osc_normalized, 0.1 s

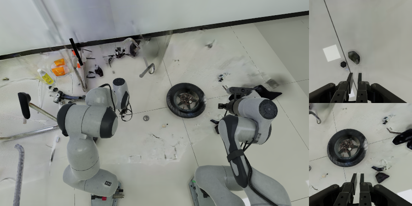R 353 -370 396, 49 1 -87, -4 -100 -3, 10. L 504 212 46, -1 0 -100, 100 -9 -1, 14. Camera -99 34 1256, 48 -3 -88, -1 -100 2

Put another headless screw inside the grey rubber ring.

[0.000, 0.000, 0.000, 0.000, 0.000, 0.000, 0.77, 0.004, 0.023, -0.005, 0.001, 0.000, 0.038, 0.67]
